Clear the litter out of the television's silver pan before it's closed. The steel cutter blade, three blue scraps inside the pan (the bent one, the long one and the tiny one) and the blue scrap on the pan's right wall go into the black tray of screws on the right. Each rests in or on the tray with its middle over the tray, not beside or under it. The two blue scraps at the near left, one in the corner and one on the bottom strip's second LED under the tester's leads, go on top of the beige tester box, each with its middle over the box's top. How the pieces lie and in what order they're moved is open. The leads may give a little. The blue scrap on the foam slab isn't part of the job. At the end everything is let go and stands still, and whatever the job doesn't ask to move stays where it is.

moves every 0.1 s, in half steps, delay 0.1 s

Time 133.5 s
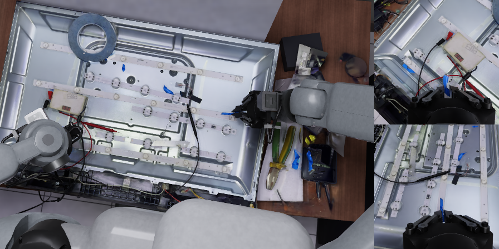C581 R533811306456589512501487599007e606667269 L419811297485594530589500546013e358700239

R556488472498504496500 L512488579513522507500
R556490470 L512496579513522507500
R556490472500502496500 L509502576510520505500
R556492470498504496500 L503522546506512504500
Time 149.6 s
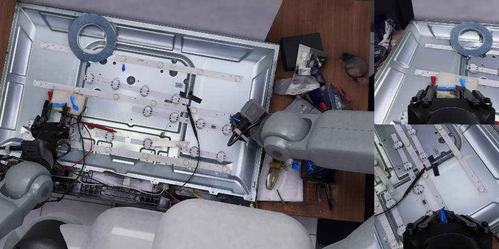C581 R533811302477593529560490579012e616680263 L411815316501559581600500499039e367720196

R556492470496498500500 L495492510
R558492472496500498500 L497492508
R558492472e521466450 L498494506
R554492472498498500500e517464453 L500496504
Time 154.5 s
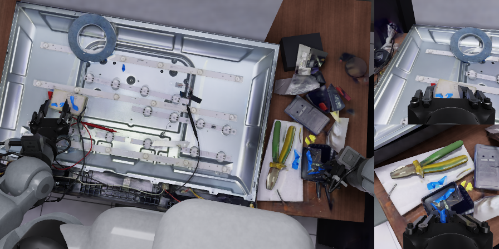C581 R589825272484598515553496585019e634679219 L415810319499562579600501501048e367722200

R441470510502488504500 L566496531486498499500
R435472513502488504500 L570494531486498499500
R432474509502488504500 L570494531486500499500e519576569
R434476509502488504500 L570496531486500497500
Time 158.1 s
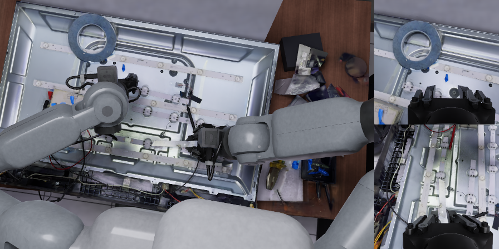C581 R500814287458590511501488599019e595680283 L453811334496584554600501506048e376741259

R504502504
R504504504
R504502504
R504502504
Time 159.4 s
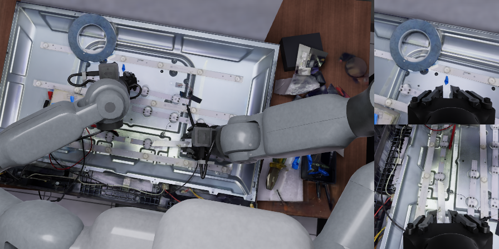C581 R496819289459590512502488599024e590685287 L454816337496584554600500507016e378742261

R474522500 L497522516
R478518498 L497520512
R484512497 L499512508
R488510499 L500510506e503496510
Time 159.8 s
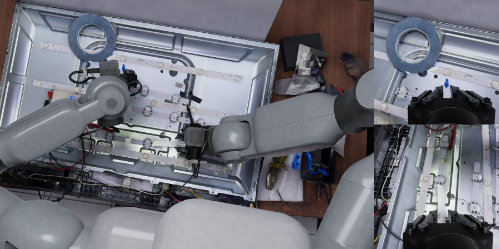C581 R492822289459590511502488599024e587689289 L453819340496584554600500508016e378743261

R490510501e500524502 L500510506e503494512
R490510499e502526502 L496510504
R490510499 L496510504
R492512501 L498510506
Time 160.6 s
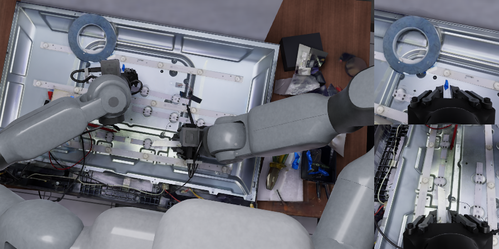C581 R490825290458590511502488599024e586693290 L453822341496584554600500507016e379743262

L498504500
L498504500
L498504500
L498504500
L498504500
L498504500
L498504500
L498504500
L498504500
L498504500
R498504498500500500487 L498504500500500502491
R498504498500500500487 L498504498500500502491
R500504496500500498491 L496504498500498502494
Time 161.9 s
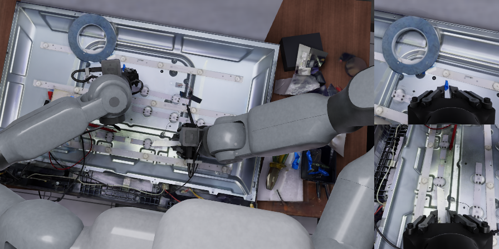C581 R490825290458590512502488599016e586693290 L454822341496584555600500507008e379744262

R500504494500500498495 L496504498
R500502494500500500495 L498504498
R500502494498500500495 L498504498
R500502494498500500505 L498504498
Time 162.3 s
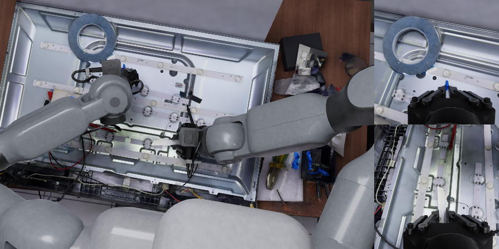C581 R490825290459590512502487599016e586692289 L454822341495583555600500508008e379743263

R500502494 L498504498
R500502494 L498504498
R500502494 L498504498
R500502494 L498504498
R500502494 L498504498
R500502494 L498504498
R500502494 L498504498
R500502494 L498504498
R500502494 L498504498
R500502494 L498504498
R500484494 L498488498
R500466494 L498470498
R504442498 L516450493502510498500
R508428505502500498500 L535440490506520494500
R534444506 L553454478506522494500
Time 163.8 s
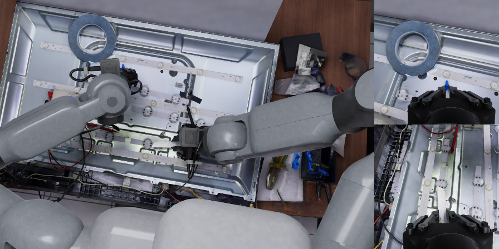C581 R492817288461591511502489599016e589687287 L455815339499583555600500502008e378742263

R552464502500500500500 L562468472504520494500
R574484499 L570482465504522494500
R574488501500502496500e538454465 L568488467506522494500
R576492501e534456466 L568494463504522494500
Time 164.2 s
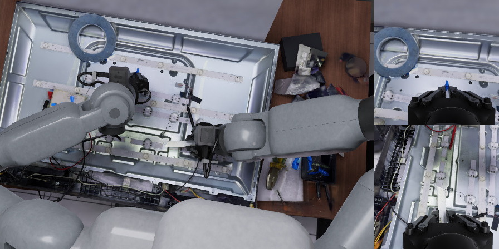C581 R504813287461592509501490600016e596679281 L467811334510582557599496488008e378742263

R574492501 L567498461502522496500
R576494499500502496500 L569498461504522496500e513508515
R576494499 L570496463504522494500e513506515
R572492501500502498500 L568494465504520494500
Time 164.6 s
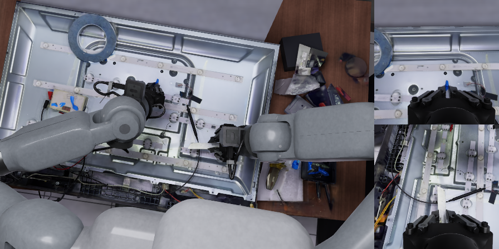C581 R518812286463593509500491600016e603672274 L480812327521580556596494473008e381744264

R574494499 L568494467504520494500
R574494499500502498500 L568494463504522494500
R574494499500502496500 L566494463504522496500
R572492501 L568494463504522494500e520506523
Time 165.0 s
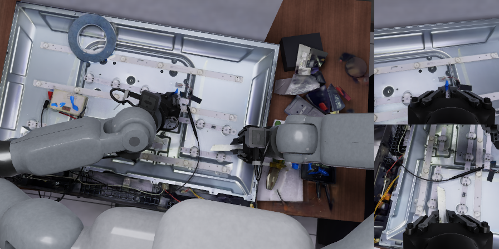C581 R533812285466594508500492600016e611668265 L493812320531578554591492459008e384747267

R572492501500502498500e542488441 L568492465504522494500e522504527
R574496501e540492441 L564492467504520496500
R573496505500504498500 L568494467504520494500
R574498503 L566496467506520494500
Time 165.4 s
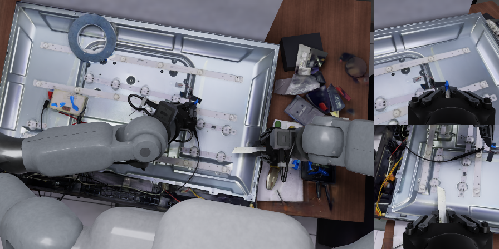C581 R547812283467594506500494600016e617665255 L507812313542576550583489446008e389749271

R575500505502502496500 L562496468504520496500e526502532
R576506503 L564496465504522496500e529496538
R572508501500502498500e525502454 L564494469506522496500
R574512501500504496500e527508456 L564498465504520496500
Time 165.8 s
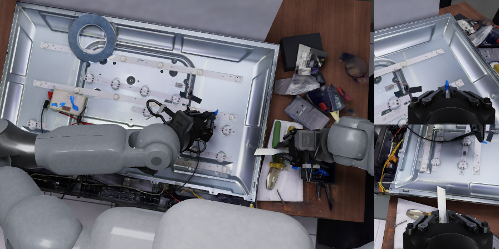C581 R562813282469595505500495600016e621663248 L520812307551573545574489434008e395751276

R570512503 L564496467504520494500
R568516501500502498500 L564496467504520494500e537494538
R570520501 L562496468504520496500e539490545
R570526501500502496500e524526466 L539494481504514498500
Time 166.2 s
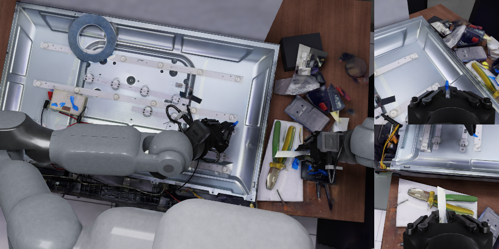C581 R576817281471595505500495600016e625665242 L533812300560570538563488424008e401752281

R566528499e528534464 L512496495
R536518503 L502496502
R528520502 L502494502e504476526
R528524498500500498500 L502494502e506470532
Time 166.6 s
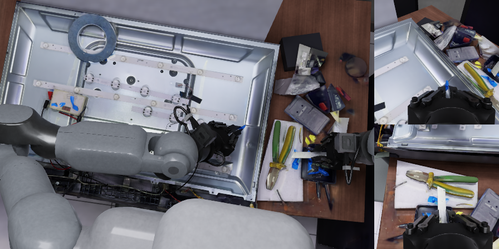C581 R585821281472596505501495600016e628670238 L534812299561570537562488422008e404750284

R530524498e515530483 L502494504
R522518500e517530479 L502498498
R512518505 L502498496
R506518504 Le506478524
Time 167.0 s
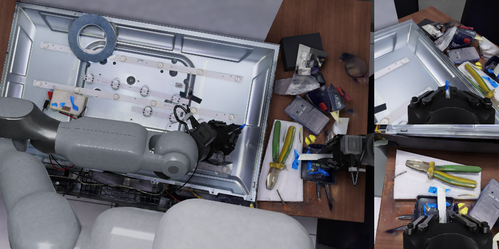C581 R590826280473596504501496600016e629673236 L534812299561570538562488422008e404748287

R504514504 Le506474528
R504512504
R502510504e507516491
R502510504e507516491
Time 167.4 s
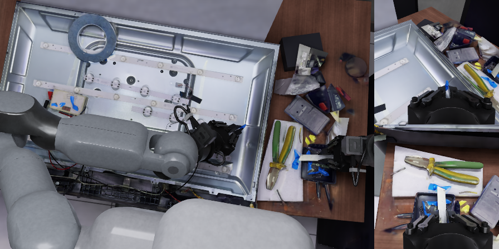C581 R591828280474596504501496600016e630676237 L535812299561570538562488422008e405745289

R502510504
R502508504 Le505482518
R500504504 Le505484516
R498500506
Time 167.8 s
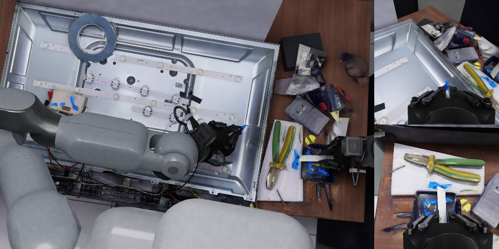C581 R592830280473596504501496600016e630678237 L535812299561570538562488422008e405744290

R498498506
R498498506
R500498506
R500498504
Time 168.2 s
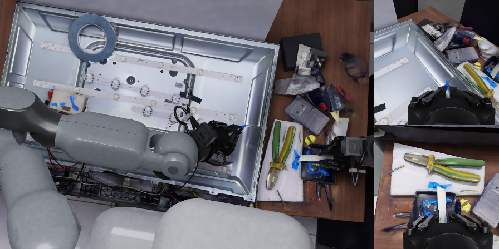C581 R591830280473596504501496600016e630678237 L534812299561570538562488422008e405744291

hold
hold
hold
hold
R500492500500500500514 L523496488500506498500
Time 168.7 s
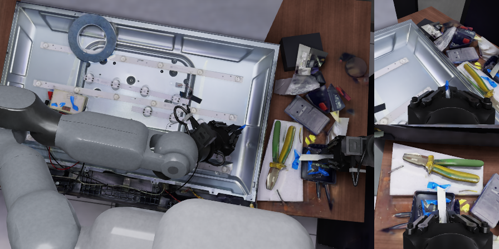C581 R592830281473596505501495600016e631677236 L534812299561570538562488422008e407744292

R500486500500500500513 L544492477502514496500
R500474498498500500510 L556496470504520496500
R502464498 L558504472504520498500
R504450506 L560506470504520498500
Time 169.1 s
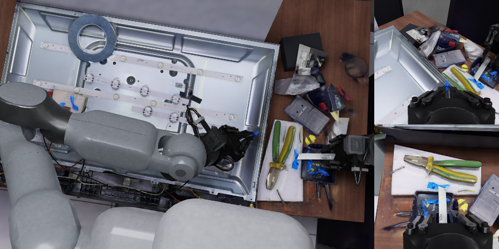C581 R592825281473596504501496600029e631675233 L546810293567567530551488415008e413745294

R509442509e510486441 L560508472504520496500
R515436517e512492435 L558514472504520496500
R516434525 L556518474504518498500
R522434527 L556522474504518498500
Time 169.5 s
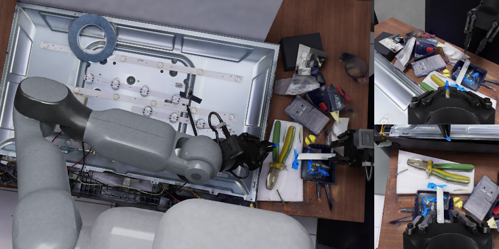C581 R595813283473596504501497600029e632672224 L559812286574564521537488408008e423746297

R524434526e503494456 L556522474504520496500e553496518
R528436528e505502454 L552528474504520498500e553494516
R526436532 L553530478506520498500
R526438528 L554534476506518498500
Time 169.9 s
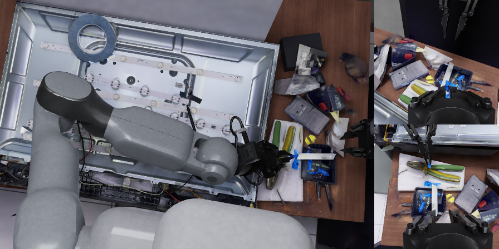C581 R600801288473596504501496600029e632670217 L572816278578561511522489403008e434746299

R526444524 L553536478504518498500
R517466515e506516476 L552538476504520496500
R508488505e510530475 L547538483504518498500
R494500502 L528528492504510500500e523518486
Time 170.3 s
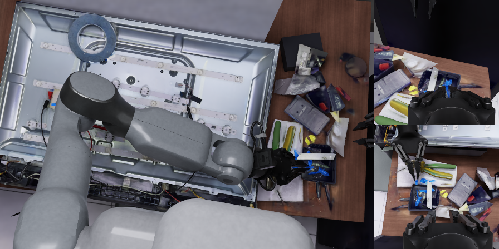C581 R603794290474596504501496600029e633670213 L583823272581559501508491401008e444748299

L518526499504506498500e511522483
L514536493500508498500
Re507524485 L514536495500508500500
Re509530483 L508528499502506500500
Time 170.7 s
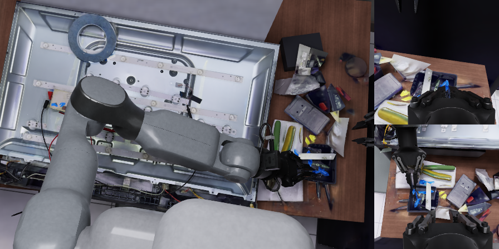C581 R604794290474597504501496600029e633673211 L587827271582558497502492400008e447751297

R494500502 L504524498e497524480
L498524498e492530476
L496522500
Re505524488 L496518506
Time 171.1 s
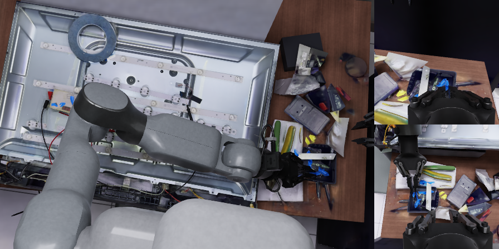C581 R603794291473596505501496600029e634676210 L588831270582557496500493400008e448754295

Re507528485 L498516504
L498518500e495520482
L500518496e495522480
L498516500
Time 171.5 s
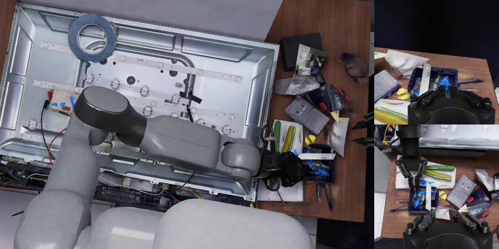C581 R603794291473596504501496600029e635678209 L588833270582557496500493400008e448755293

L496508504
L498504502
hold
hold
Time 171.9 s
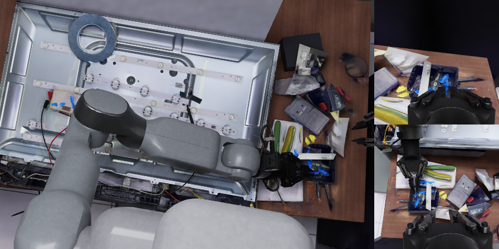C581 R603794291473596504501496600029e635679209 L588834271582557496500493400008e447756292

hold
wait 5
L498494500500500500513
L498488500500500500513
L498474500500500500510
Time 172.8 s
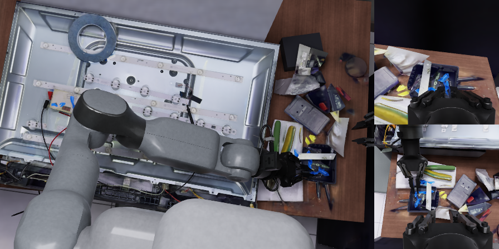C581 R603794291473596504501496600029e635679208 L587834270582558496500493400017e447756292

L498462502
L490450503e476494506
L482446499e468494506
L472444500
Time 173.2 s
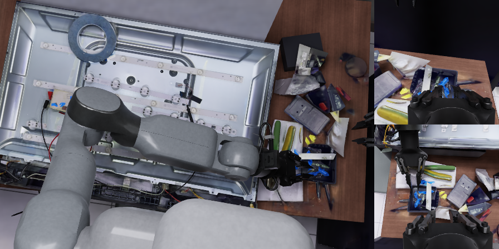C581 R603794291473596504501496600029e635679208 L584826271581558497501493400020e442755294

L464442497
L460446503
L462452499
L480472497
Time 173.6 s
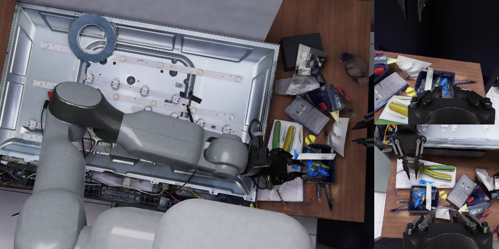C581 R603794291473596504501496600029e635679208 L576817272582558496501493400020e435752296

L496486496e499486510
L502494498e505488510
L502496498
L502496498
